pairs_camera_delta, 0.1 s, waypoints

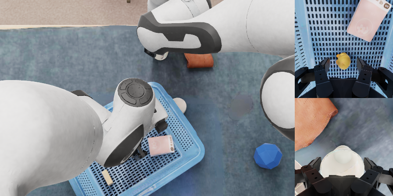R 45 -172 953, 0 36 93, -62 73 -28, 85. L -53 136 852, -9 45 89, 53 78 -34, 55. Camera 891, 0 -35 -94

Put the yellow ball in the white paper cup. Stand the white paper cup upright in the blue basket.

R: position x=-2 y=+1 z=+4 rotation rx=+0.4 ry=+0.2 rz=+0.0 grip=+1 | L: position x=-2 y=+2 z=+0 rotation rx=+0.1 ry=+0.0 rz=+0.0 grip=+1
